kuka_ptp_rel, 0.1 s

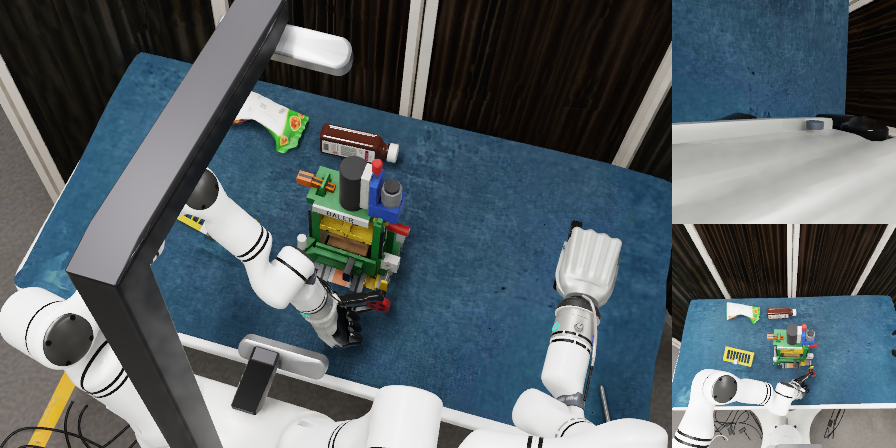R joints 8 -48 29 -116 -64 60 -21, 426 -387 281, 45 30 -84, 88 1 48, 51, tips -14 68 142, -26 134 141, -27 81 80, -45 84 77, -63 89 72. L joints -106 -100 -13 -80 -77 34 -38, 351 -101 72, 70 -69 -19, 1 27 -96, 41, tips 12 72 142, 25 130 140, 30 85 81, 49 88 78, 67 93 74. Camera -295 -242 1502, 47 16 -87, 31 -95 0

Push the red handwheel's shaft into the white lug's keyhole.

R: GRIP(57.3)
L: PTP_REL {A1 0.29, A2 0.09, A3 0.08, A4 0.05, A5 -0.03, A6 -0.17, A7 0.21}
L: GRIP(19.9)
